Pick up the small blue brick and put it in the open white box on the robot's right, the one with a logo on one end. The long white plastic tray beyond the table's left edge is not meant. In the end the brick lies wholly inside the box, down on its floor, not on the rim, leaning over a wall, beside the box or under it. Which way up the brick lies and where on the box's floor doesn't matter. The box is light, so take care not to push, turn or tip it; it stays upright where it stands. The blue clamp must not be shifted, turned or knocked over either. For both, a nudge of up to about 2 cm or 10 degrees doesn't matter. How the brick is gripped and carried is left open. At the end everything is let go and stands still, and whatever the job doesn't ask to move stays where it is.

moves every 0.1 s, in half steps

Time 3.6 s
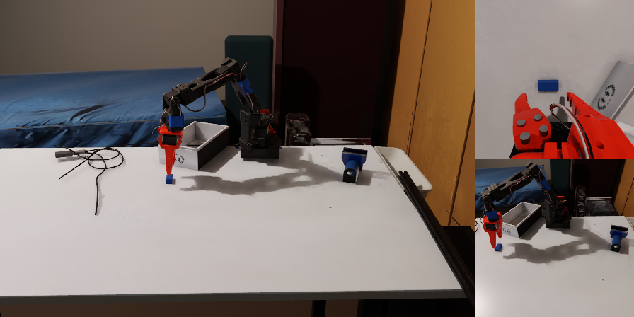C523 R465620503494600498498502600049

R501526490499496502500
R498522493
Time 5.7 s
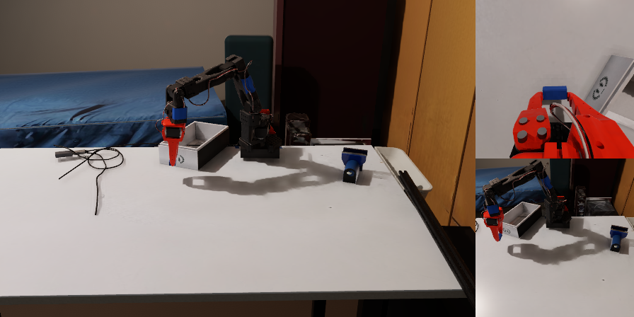C523 R466615504494600498498502600030

R499494502
hold
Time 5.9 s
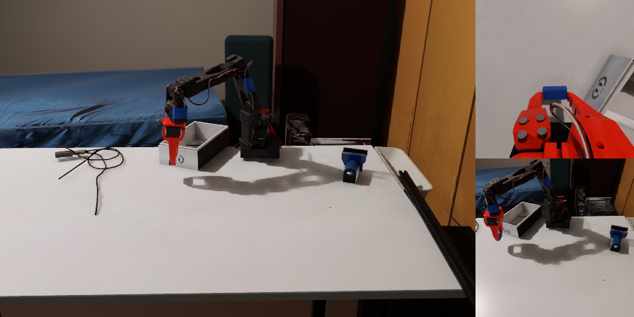C523 R466614504494600498498502600030

hold
hold
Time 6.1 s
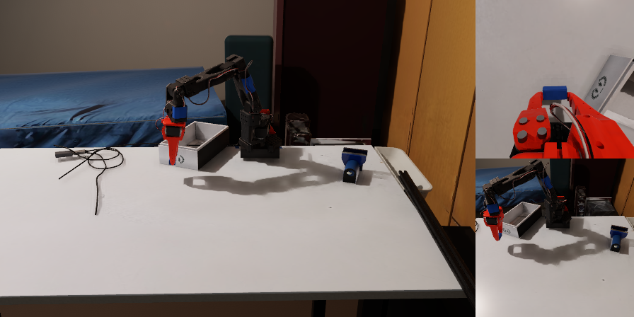C523 R466614504493600498498502600030

hold
R503478513
R505456522500504500490
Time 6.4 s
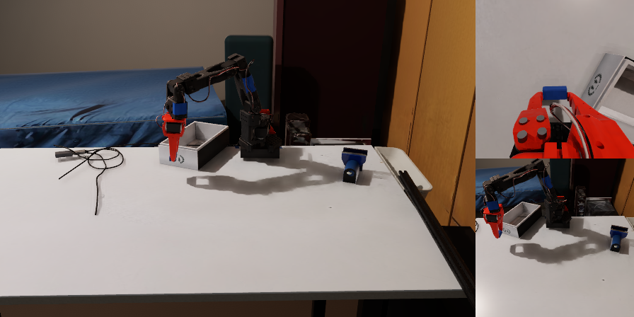C523 R467611506494600498500502600030

R509460542500512500490
R514472558500518500490
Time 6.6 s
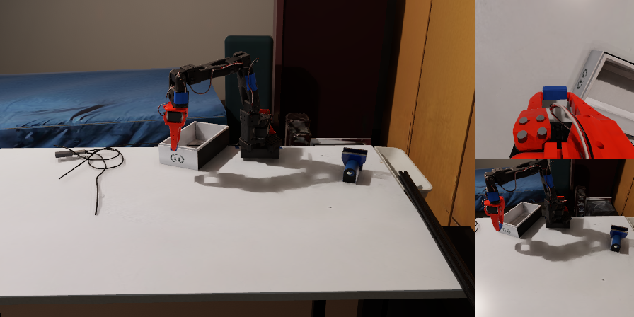C523 R468607511493600498506502600030

R515480560500520500490
R515492560500522500490
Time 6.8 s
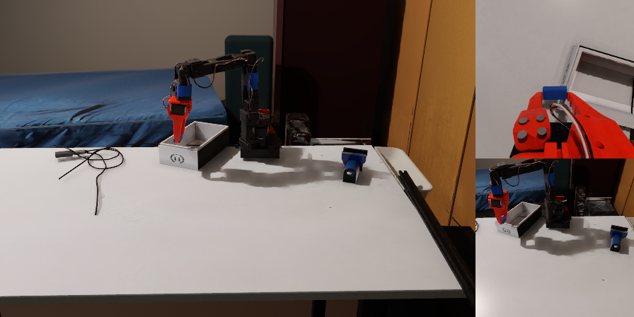C523 R469605517493600499514502599030

R517502567501526498490
R513504556500522500490
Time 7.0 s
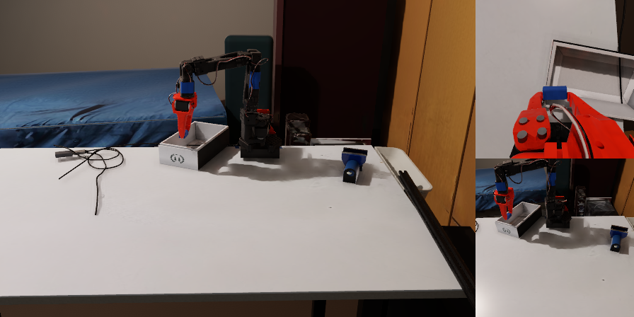C523 R472605524495600500524501597030

R511516549499522502490
R511528556499528502490
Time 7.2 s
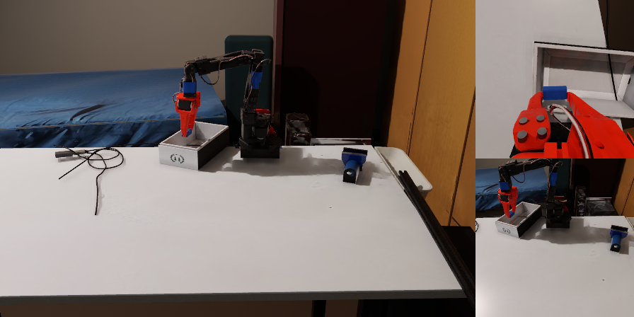C523 R473607530495600500533502594030

R508522540500520500490
R503532521500510503490
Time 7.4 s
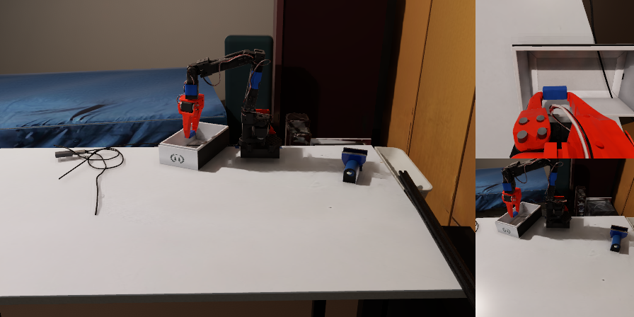C523 R474610533495600500540502592030

R500542516499506504490
R504544517500506500490
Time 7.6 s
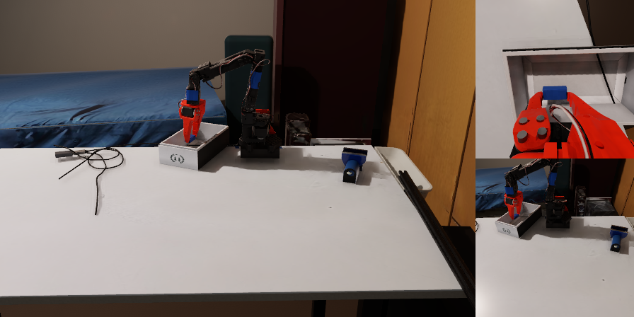C523 R473613535492600500542503591030

R503534513500504500490
R503532505
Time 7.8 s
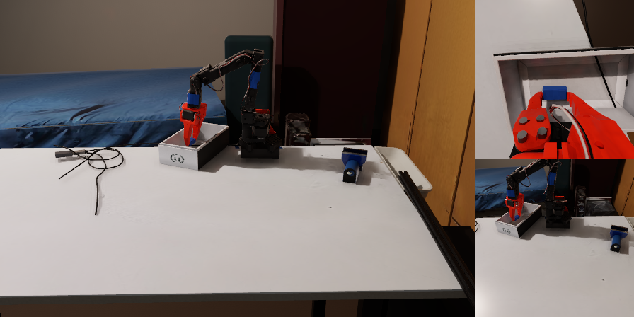C523 R473616536491600501543504590030

R503530500
R504528498
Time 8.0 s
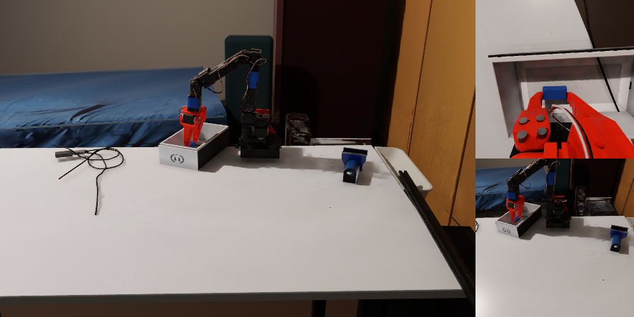C523 R473618536491600501544504590030

R504524501
R504522501
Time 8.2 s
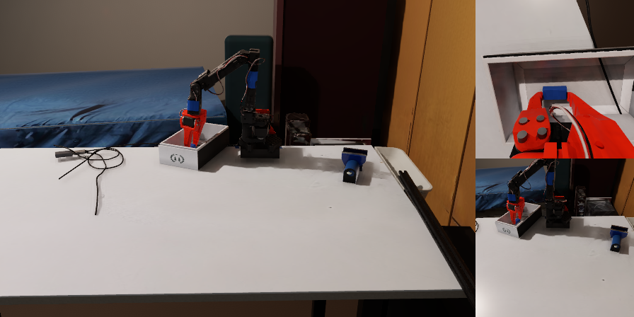C523 R473620536491600501544504590030

R503522500
R503522500
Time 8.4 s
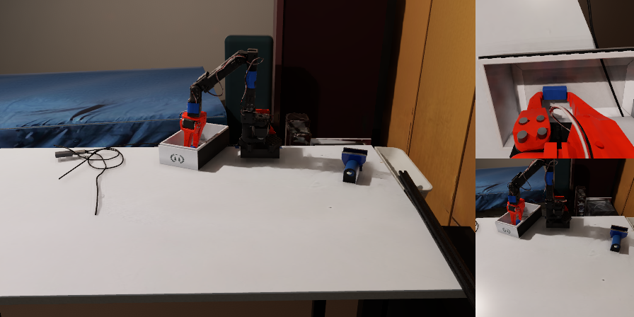C523 R473622536491600501544504590030

R503518500
R506512499
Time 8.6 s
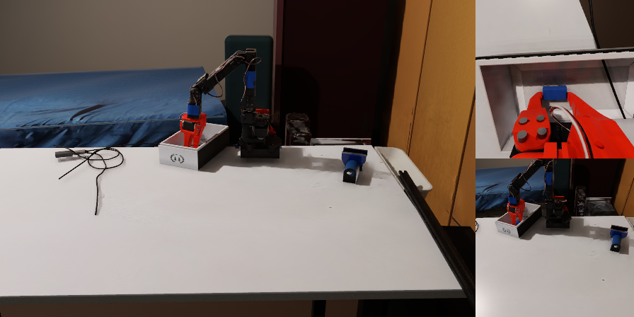C523 R473623536491600501544503590030

R503508500
R503506500
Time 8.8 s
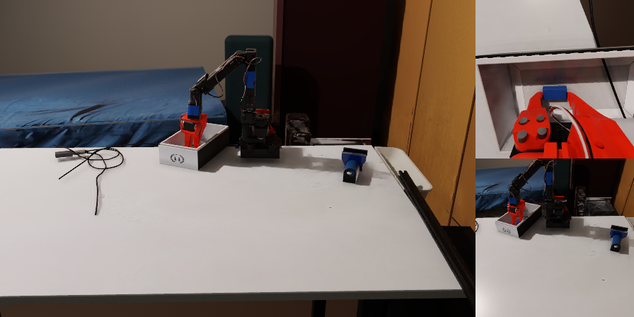C523 R474623536491600501544503590030

R503506500
R503506500
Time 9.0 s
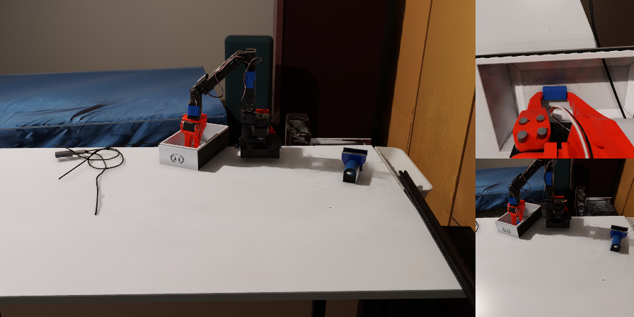C523 R474623536492600501543503590030

R503506500
hold
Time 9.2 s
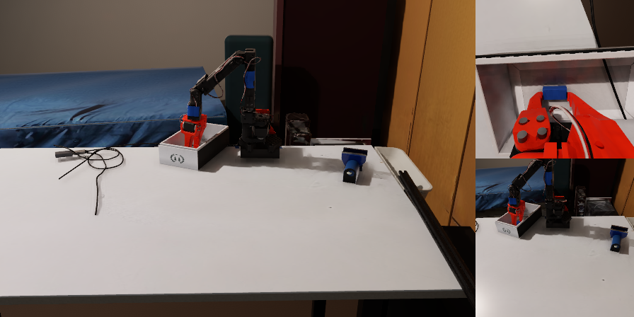C523 R474623536492600501543503590030

hold
R500500500498502499514
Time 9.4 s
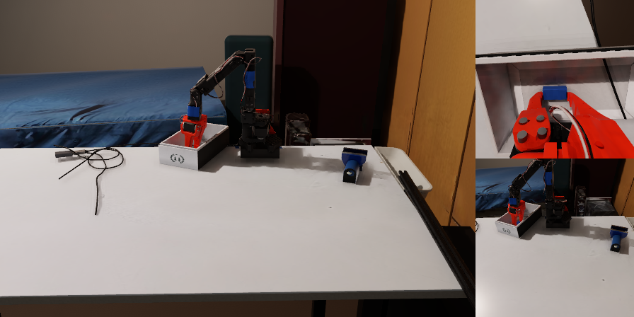C523 R474623536492600501543503590030

R500500500500502500513
R500500500500500500512
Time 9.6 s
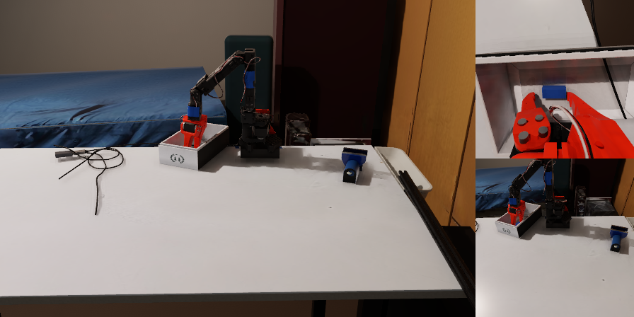C523 R474624536492600501543503590040

hold
hold
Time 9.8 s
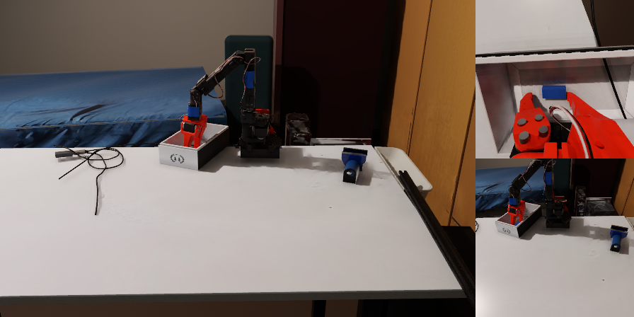C523 R474624536492600501543503590042

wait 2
R502482501
R502464504500502500500
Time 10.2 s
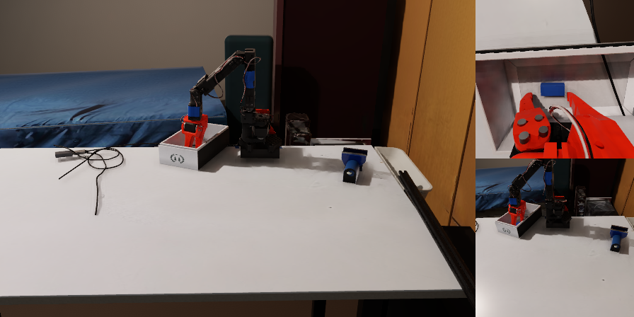C523 R475623536496600500544501590042

R497440503
R493422502501502506500
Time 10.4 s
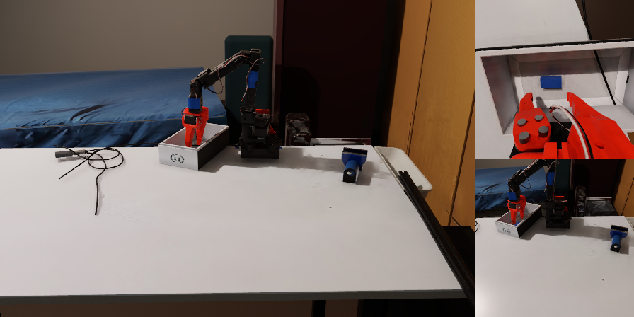C523 R476617536497600500544501590042

R493422502501502506500
R493426502501502506500
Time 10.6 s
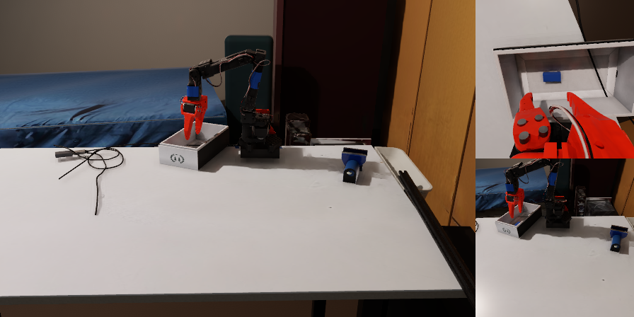C523 R475610537497600500545501590042

R494454501501500506500
R496480502501500506500
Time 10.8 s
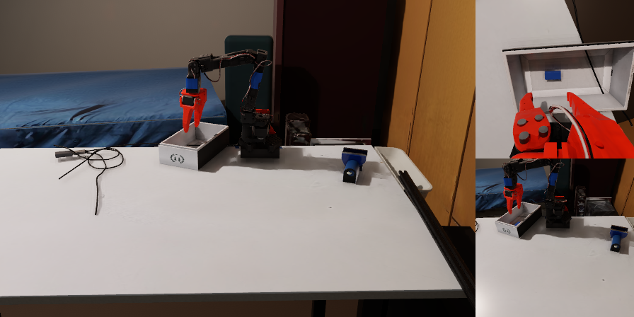C523 R475606537496600500545501589042

R499492502
R497492500
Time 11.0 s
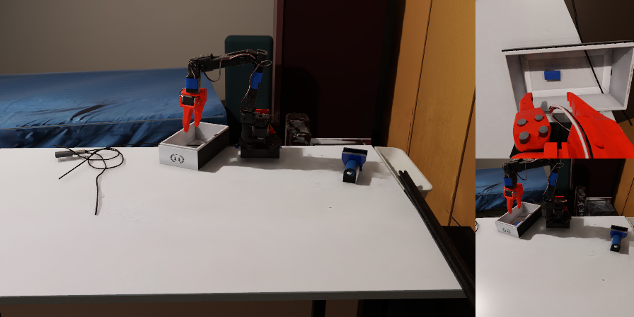C523 R475606537496600500545501589042

R498492499
R500492500
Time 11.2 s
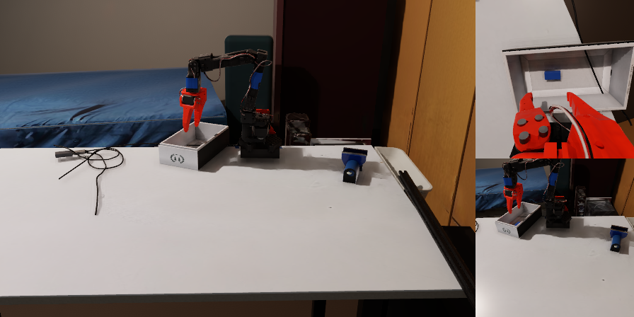C523 R475606537496600500545502589042

R500494500
hold
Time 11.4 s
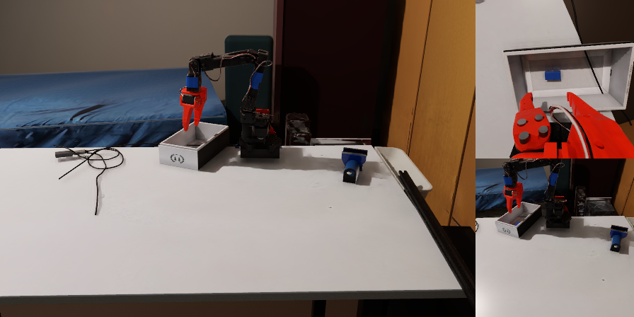C523 R475606537495600500545502589042

hold
hold
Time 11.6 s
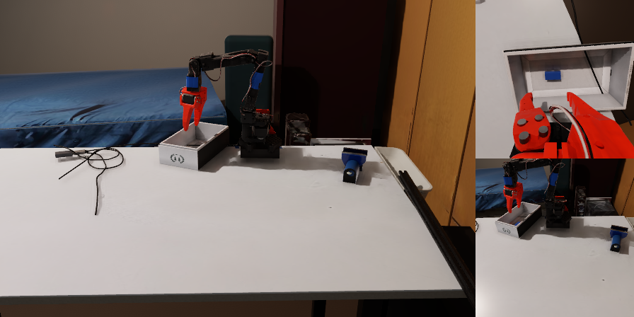C523 R475605537495600500545502589042

hold
hold
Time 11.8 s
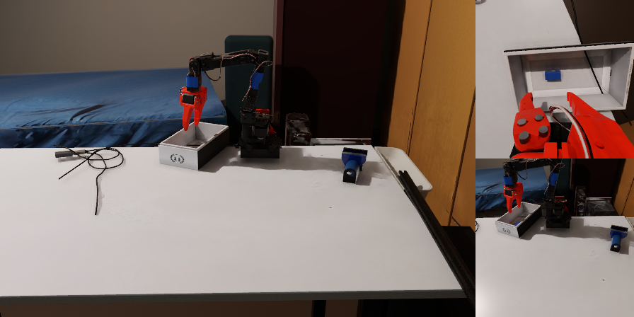C523 R475605537495600500545502589042

hold
hold
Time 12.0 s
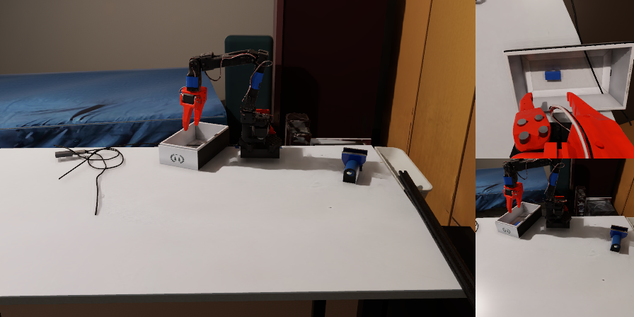C523 R475605537495600501545502589042

hold
hold
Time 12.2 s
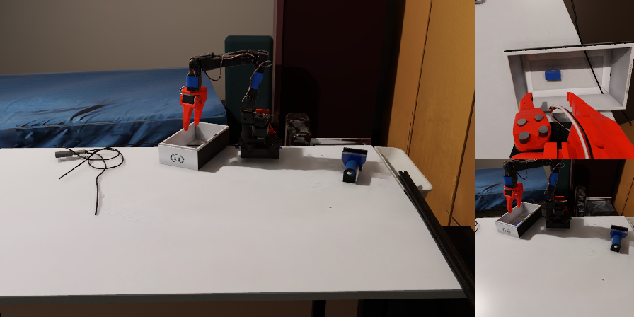C523 R475605537495600501545502589042

hold
hold
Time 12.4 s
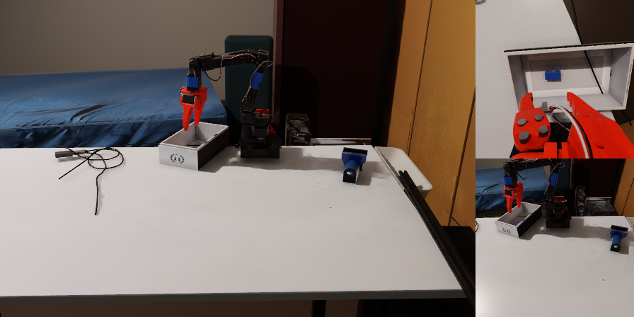C523 R475605537495600501545502589042

hold
hold
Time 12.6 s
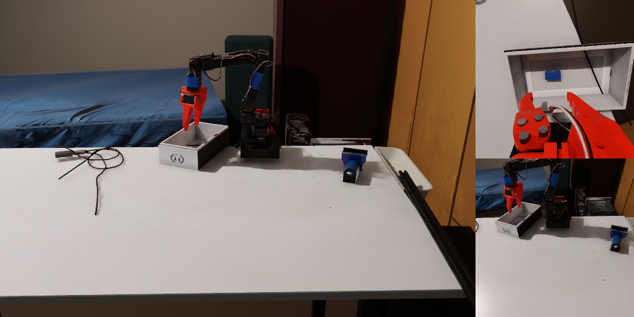C523 R475605537495600501545502589042

done
